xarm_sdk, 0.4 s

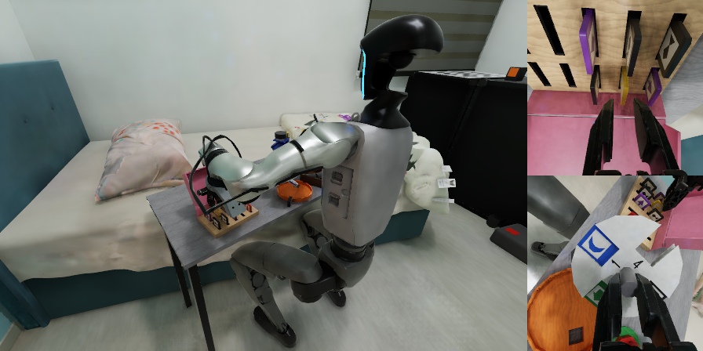R 225 38 207, -3 79 -62, 73 44 52, 15. L 275 287 139, 34 2 -94, -11 99 -2, 20. Camera -272 501 563, 70 -51 -49, -59 -81 0
right.set_servo_cartesian([225.3, 37.9, 206.8, 139.5, -36.0, 147.6])
right.set_gripper_position(160)
left.set_servo_cartesian([274.8, 286.9, 139.0, -178.9, 20.1, -173.6])
left.set_gripper_position(213)

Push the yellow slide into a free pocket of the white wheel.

right.set_gripper_position(0)
left.set_servo_cartesian([274.9, 287.4, 132.9, -178.8, 20.1, -173.9])
left.set_gripper_position(211)
